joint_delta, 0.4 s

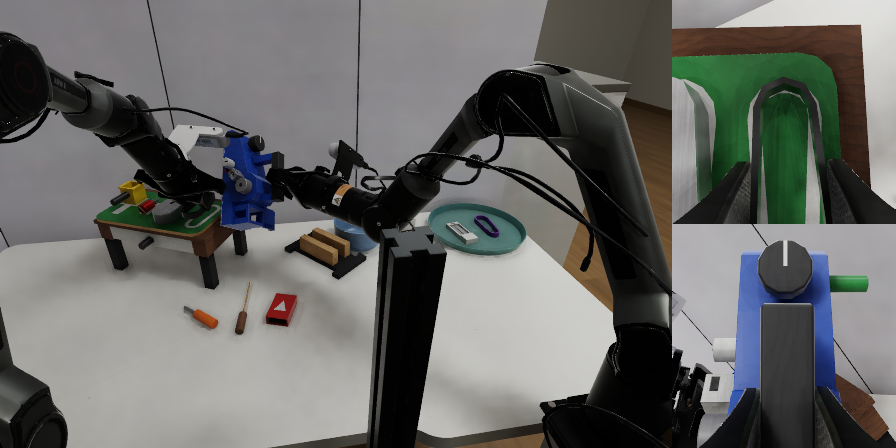R joints 37 122 -61 -8 -60 38, 437 51 217, 72 69 4, 57 -57 -59, 20. L joints -6 112 -78 -17 32 30, 476 202 162, 50 -24 -83, -44 -90 0, 31. Camera -224 70 498, 85 -16 -50, -18 -98 0

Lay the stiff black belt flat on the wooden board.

R500500500500500500480 L500523498492488517469
